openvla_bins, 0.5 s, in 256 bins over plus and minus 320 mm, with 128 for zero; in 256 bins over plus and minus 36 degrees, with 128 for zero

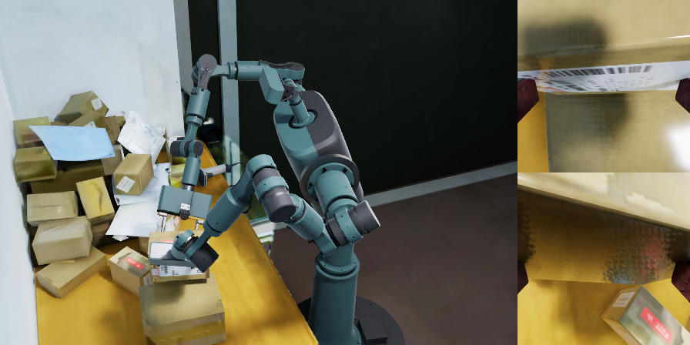R -242 194 1705, -17 96 -21, -94 -23 -26, 86. L -233 257 1605, -20 36 91, 98 10 18, 86. Base. Head 0 72. Camera 1350, 0 -83 -56

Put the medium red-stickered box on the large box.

127 134 118 128 116 121 255 130 134 119 128 117 120 255 128 128 128 128 128
